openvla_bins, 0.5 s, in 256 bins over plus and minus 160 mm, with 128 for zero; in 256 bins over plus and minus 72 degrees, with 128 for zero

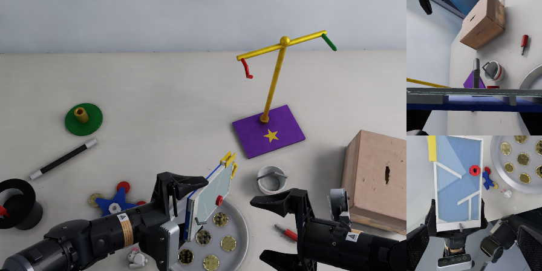R 102 156 616, -79 -5 61, 19 93 33, 100. L -11 126 671, 84 -18 52, -9 89 45, 92. Camera 862, -1 -47 -88

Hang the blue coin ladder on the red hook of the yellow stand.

122 124 123 123 124 130 255 124 148 97 113 150 122 203
